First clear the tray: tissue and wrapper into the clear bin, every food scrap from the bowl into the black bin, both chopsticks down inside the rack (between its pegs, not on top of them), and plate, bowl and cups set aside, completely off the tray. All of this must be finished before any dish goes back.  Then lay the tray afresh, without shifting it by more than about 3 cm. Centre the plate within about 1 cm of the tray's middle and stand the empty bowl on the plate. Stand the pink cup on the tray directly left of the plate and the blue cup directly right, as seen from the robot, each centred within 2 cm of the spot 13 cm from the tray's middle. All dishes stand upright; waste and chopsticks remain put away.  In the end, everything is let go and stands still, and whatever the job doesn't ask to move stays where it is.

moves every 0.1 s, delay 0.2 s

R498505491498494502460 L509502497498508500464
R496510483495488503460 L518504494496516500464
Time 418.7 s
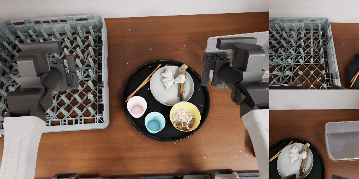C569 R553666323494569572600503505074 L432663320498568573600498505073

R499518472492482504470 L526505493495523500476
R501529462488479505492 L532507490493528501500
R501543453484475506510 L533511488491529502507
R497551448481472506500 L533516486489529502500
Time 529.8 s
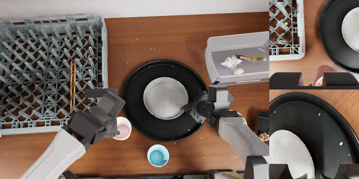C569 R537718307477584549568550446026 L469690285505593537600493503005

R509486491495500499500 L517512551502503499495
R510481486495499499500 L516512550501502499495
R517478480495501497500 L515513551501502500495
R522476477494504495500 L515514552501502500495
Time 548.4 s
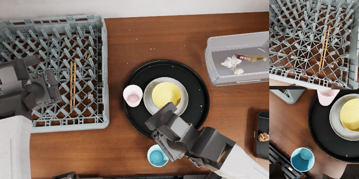C569 R518685266472593524575506566037 L417673305484583553596500528073

R506501495
R506501495
R506501495
R506501495
R506501495
R506502495
R506503495
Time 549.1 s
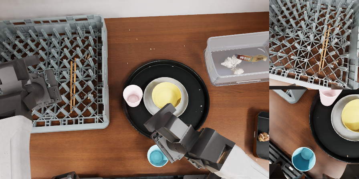C569 R518685266471593524574506567037 L417673305484583553596500529073

R505504496
R505504496
R504504496
R504504497
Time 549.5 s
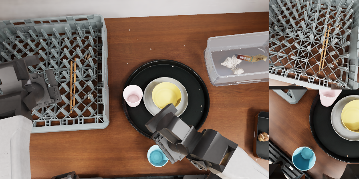C569 R518684265471592524574506567037 L417673305484583553596500529073

R504504497
R504504497
R504504497
R504504497
R504504497
R504504497
R503504498
R503504498
R502504499
R502503499
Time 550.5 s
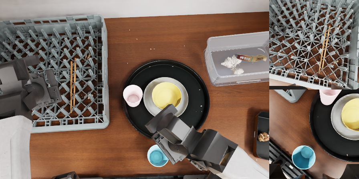C569 R519685265471593524574506567037 L417673305484583553596500529073

R502503499
R502503499
R502503499
R492511508501500502500
R482519516503501505500
R477520521505501507500
R477526520504501506500
R482531518502501505500
R486531514501501503500
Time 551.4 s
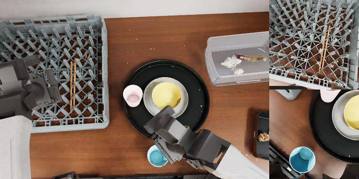C569 R518690266472593523574506567037 L417673305484583553596500529073

R488527513502501503500
R486520513503500505500
R485517513504501506500
R486517511504501505500
